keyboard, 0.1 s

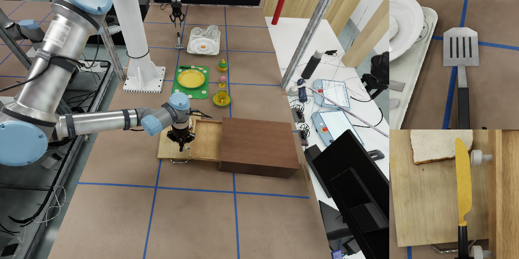R -61 855 505, -1 100 0, 99 1 -11, 14. L -143 913 1730, 4 91 -42, -100 0 -10, 40. Camera 1003, 0 82 57, 100 0 0

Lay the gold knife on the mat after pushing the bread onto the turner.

R> d14 f1 s2 x14
